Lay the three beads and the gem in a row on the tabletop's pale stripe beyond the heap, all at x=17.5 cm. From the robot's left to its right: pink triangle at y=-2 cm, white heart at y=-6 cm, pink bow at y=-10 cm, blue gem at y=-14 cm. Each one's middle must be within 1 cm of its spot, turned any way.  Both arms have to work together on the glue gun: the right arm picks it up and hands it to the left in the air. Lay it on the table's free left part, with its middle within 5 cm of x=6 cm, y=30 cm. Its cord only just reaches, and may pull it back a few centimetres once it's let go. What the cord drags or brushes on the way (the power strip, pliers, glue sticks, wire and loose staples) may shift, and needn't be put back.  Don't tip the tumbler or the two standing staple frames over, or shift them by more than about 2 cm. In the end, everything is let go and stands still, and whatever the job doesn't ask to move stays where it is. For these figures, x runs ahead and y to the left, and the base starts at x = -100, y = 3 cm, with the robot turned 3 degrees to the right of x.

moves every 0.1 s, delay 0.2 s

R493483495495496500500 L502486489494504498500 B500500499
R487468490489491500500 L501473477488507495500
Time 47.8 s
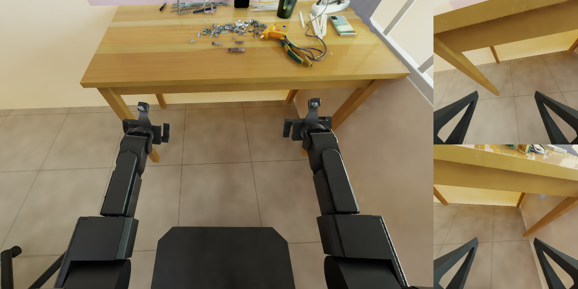C559 R576628351511551585599485496099e580606233 L439630349492553584599516499099e431606231

R486447492493489499500 L495455475490508496500
R490444494494489497500 L490453476491507497500
R485444496493489498460 L494454477491508497500
R482447496493489498460 L496457475490508497500
R478450498493488498460 L495455480490507497461
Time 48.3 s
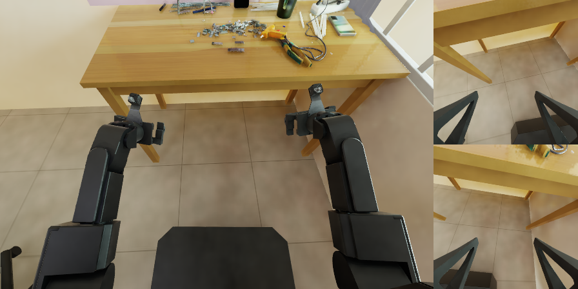C559 R569615345498570572598488514092e584604236 L443619337511572568598504481099e424604230

R477454499492488498479 L496453484491507496461
R474455501492489499500 L497448495492508496476e462476530
R473456502492489499500e570439557 L497448500491508497500e423444538
R472458502491488498500e596405567 L495449503490509500500
R490464496489487487500e584389567 L494452501489510502500
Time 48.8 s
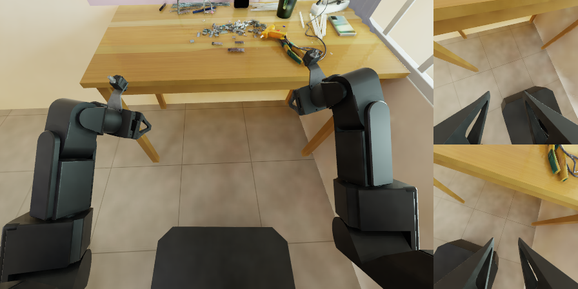C559 R554593343482581555594497535043e589596254 L445600326531584545593483467058e411595236

R484461499490488491500 L502452504489510498500e450419542
R469464496489486496500 L501454503488510499500e461418537
R484482498494493496500e504453526 L490472505494503503500
R505496503500500496500 L489492507500498503500
R511509498498502498500 L498506500
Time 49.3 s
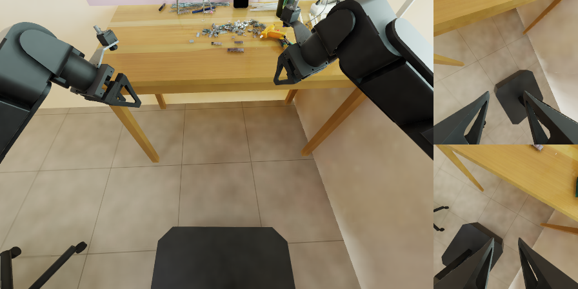C559 R539573341475590535583502555043e614556283 L447577326542589520584470455059e381560256

R508509497498501498500 L498504499
R506506498 L498503500
R506506498 L498503500
R505504499 L498502500
R503503499
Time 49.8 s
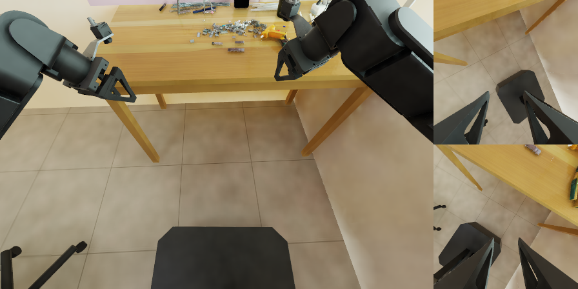C559 R540572342477591535583500555043e615552284 L446576326541589520585471456059e380556257

R502501500
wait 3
B505500500
B510500500
B515500500
B518499501
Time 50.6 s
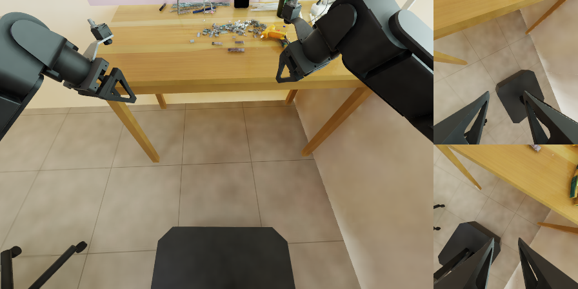C559 R541573342478591535584500555043e615551284 L445576327541589520585471456059e380556257

B520499501
B520499501
B520499501
B520499501
B520498501
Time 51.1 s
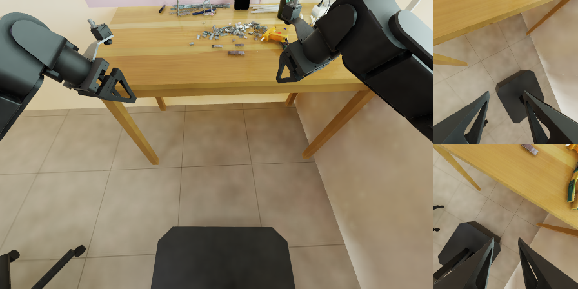C559 R544573343478591535584500554043e617551285 L447576328541589519585471456059e381556259

B520498501
B520498502
B520498502
B520498502
B520498501
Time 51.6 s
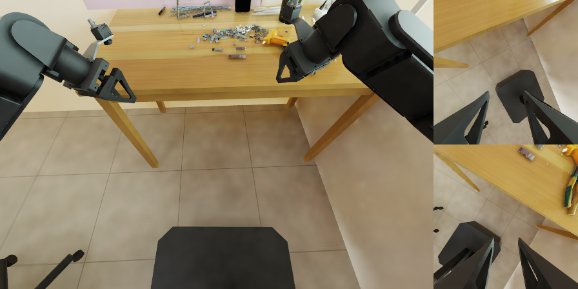C560 R539577341478591535584500555043e613555283 L443580325541589520585471457059e378559255

B520498501
B520498501
B520498501
B520498501
B520498501
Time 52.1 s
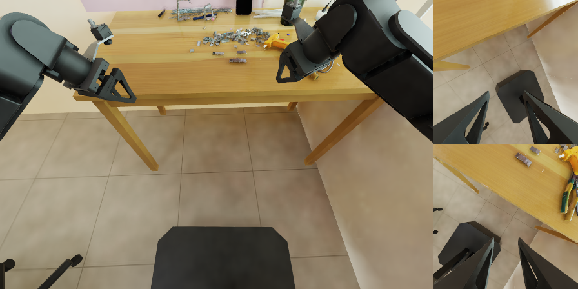C559 R543574342478591535584500554043e616552284 L446577327541589520585471456059e381557257

B520498502
B520498502
B520498501
B520498501
B520498502
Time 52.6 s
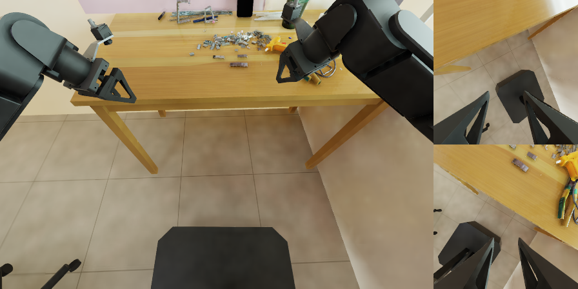C560 R543575342478591535584500555043e617553284 L447578327541589520585471457059e382557257

B520498502
B520498501
B520498501
B520498501
B520498501
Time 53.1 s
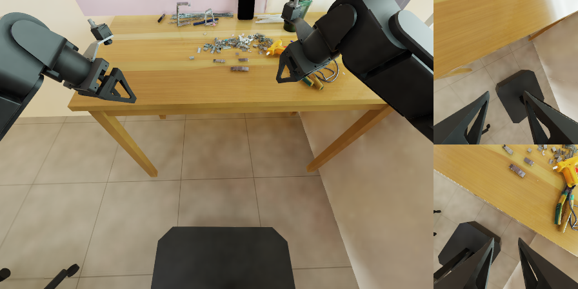C560 R542576341478591535584500555043e616554284 L446579326541589520585471457059e381558256

B520498502
B520498502
B520498501
B520498501
B520498501
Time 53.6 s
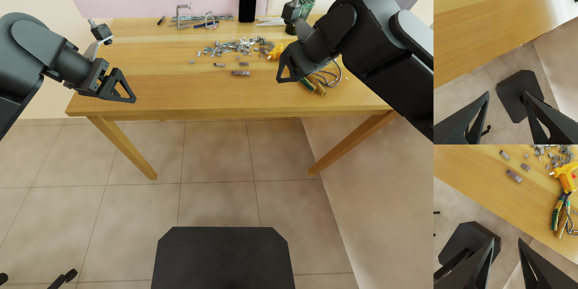C560 R543575341478591535584500555043e617553283 L447578325541589520585471457059e381557256

B520498501
B520498501
B520498501
B520498502
B520498502
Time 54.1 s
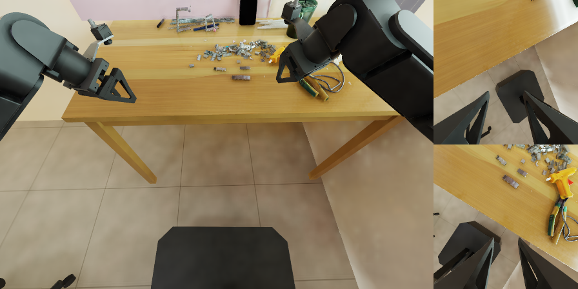C559 R543572343478591535584500554043e616550285 L446575328541589519585471456059e380555259

B520498501
B520499501
B520498501
B520498502
B520498502
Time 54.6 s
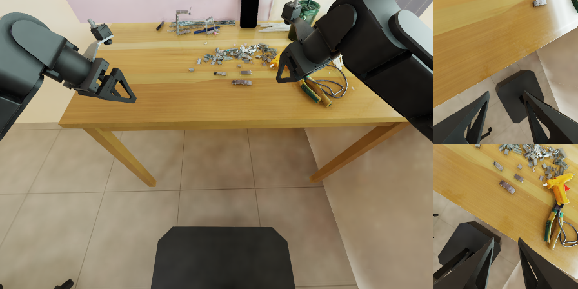C559 R541575345477591535583500555043e616553287 L445578328541589520586471457059e380557258

B520498501
B520498501
B520498501
B520498501
B520498502
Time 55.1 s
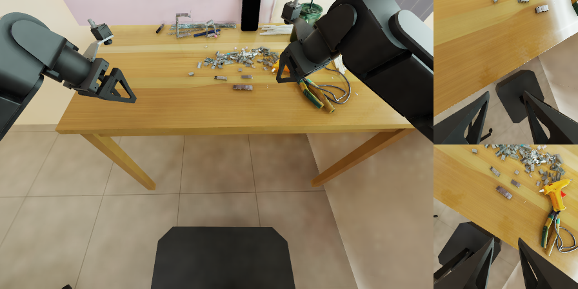C560 R542574343478591535584500555043e616552285 L446577327541589520585471457059e380556258

B520498502
B519498501
B519498501
B519498501
B520498501
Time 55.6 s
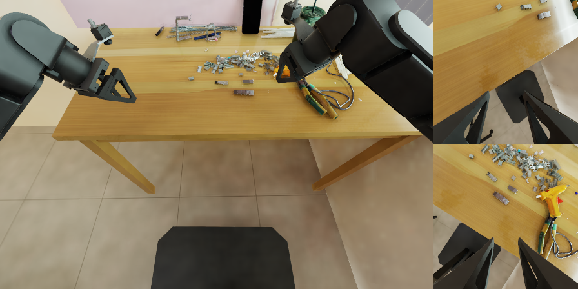C560 R539576339478591535584500554043e612554281 L443579324541589520585471456059e377559255

B520498501
B520498502
B520498502
B520498502
B520498501
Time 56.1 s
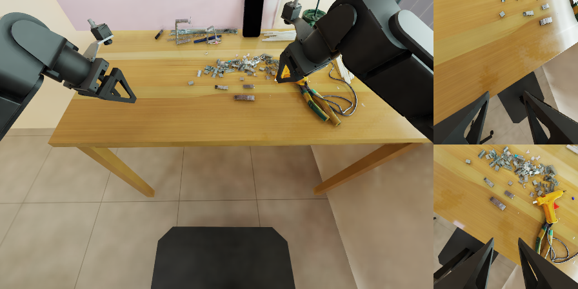C560 R542578339478591535584500554043e616556281 L446581325541589519585471456059e380561255

B520498501
B520498501
B520498501
B520499501
B520499501
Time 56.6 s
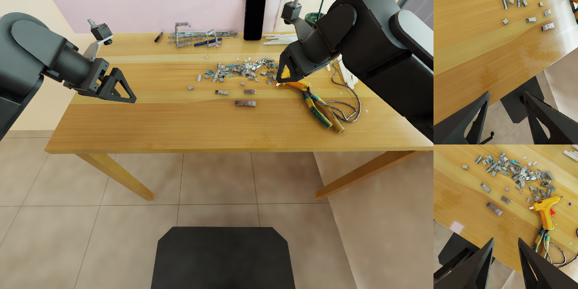C559 R543577342478591535584500554043e616555284 L446580327541589520585471456059e381560257

B520498502
B520498502
B520498501
B520498501
B520498501
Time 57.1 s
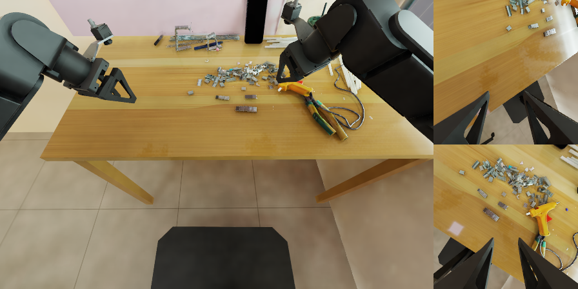C560 R542574342478591535584500554043e616552284 L446577327541589519585471456059e380556258

B520498501
B520498502
B520498502
B520498501
B520498501
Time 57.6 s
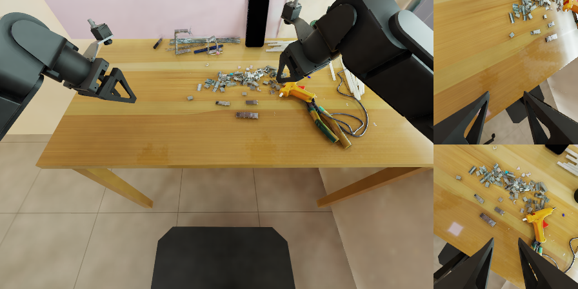C559 R543573344478591535584500554043e617551286 L447576329541589520585471456059e381555260

B520498501
B520499502
B520499502
B520499501
B520499501
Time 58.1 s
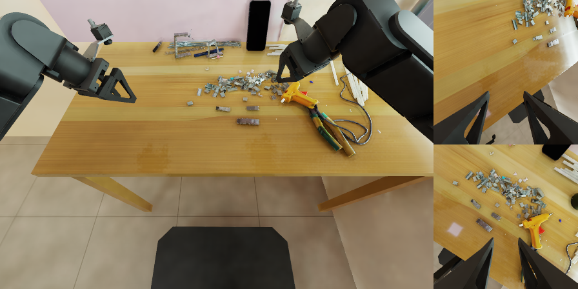C560 R542575338478591535584500555043e616553280 L445578322541589520585471457059e380558253

B520499501
B520499501
B520499502
B520499502
B520499501
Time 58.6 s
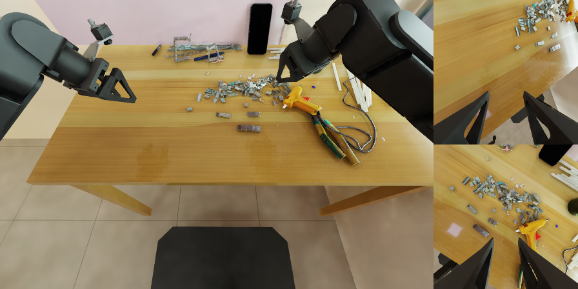C560 R546576338478591535584500554043e619554280 L450579323541589520585471456059e384559254

B520499501
B520499501
B520499501
B520499502
B520499502
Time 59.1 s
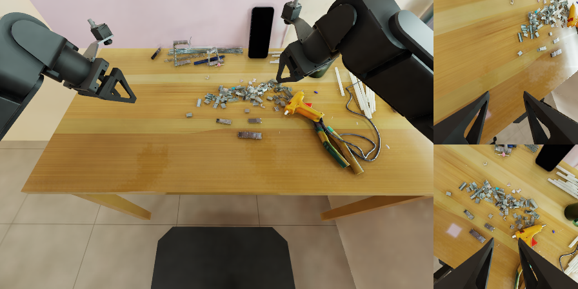C561 R544575340478591535584500554043e618553282 L448578325541589520585471456059e382558256

B520499501
B520499501
B520499501
B520499501
B520499502
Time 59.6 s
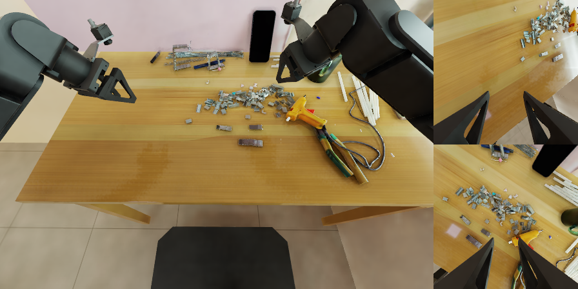C560 R541574343478591535584500554043e615552285 L445577329541589519585471456059e379556260

B520499502
B520499502
B520499501
B520499501
B520499501
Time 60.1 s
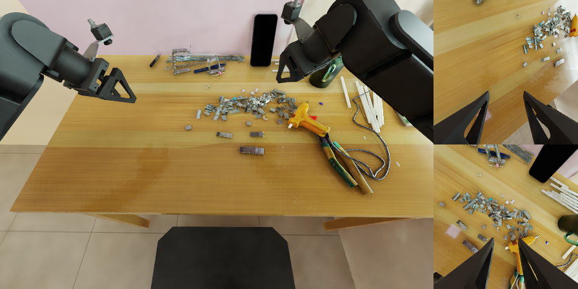C560 R542570342478591535584500554043e616548284 L446573327541589519585471456059e380553258

B520500501
B520500501
B520500501
B515500501
B510500501
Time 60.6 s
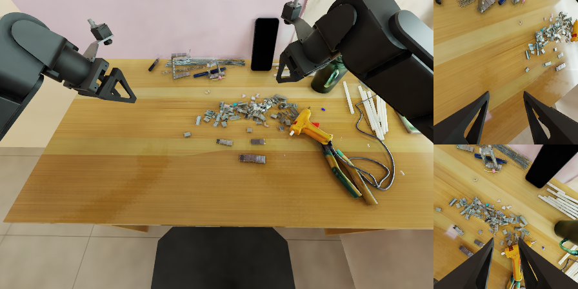C560 R542576343478591535584500554043e615554284 L445579328541589519585471456059e380559258

B505501501
hold
hold
hold
R512508499500496501481
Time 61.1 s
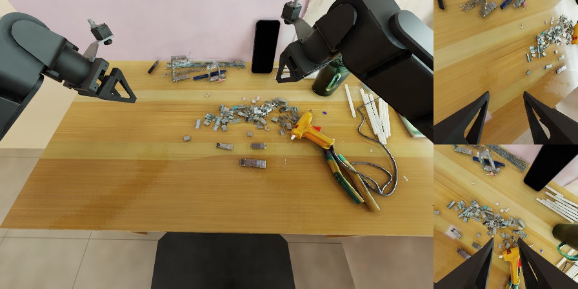C560 R544574340478591535584500554043e619552282 L448577325541589520585471456059e382557256

R523517498501491501481
R538524498499494500490e531485473
R540523498499495500500e531479474
R540522499501492498500
R533520498500493500500
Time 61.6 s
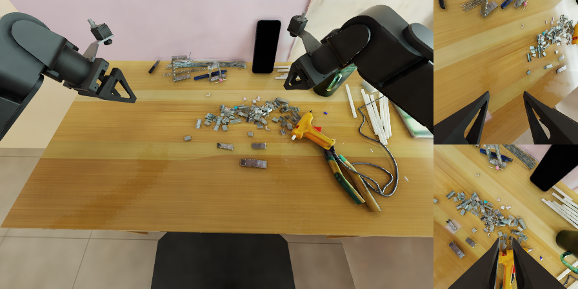C560 R550580339470590533575502566022e625550275 L448577325541589520585471456059e382557256

R535525498498494499500
R536527496498492500500
R536525498499494500500
R540524498499494499500
R540521498499492500500
